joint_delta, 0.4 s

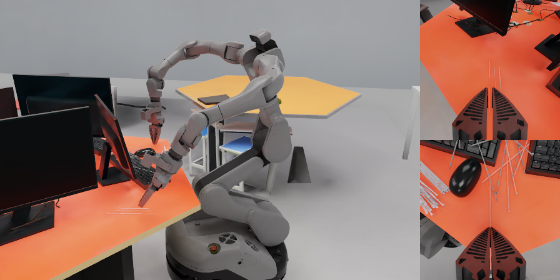R joints 32 -60 -124 -97 87 -61 6, 336 -321 16, 6 5 -100, 61 -79 0, 0. L joints -13 74 103 -82 -81 36 -12, 498 433 50, 52 -16 -84, -30 -95 0, 11. Base. Camera 621 1833 814, -26 -90 -34, -96 27 0

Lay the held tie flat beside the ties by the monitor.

R574472436451475475536500 L412532507414636604375510 B500500500
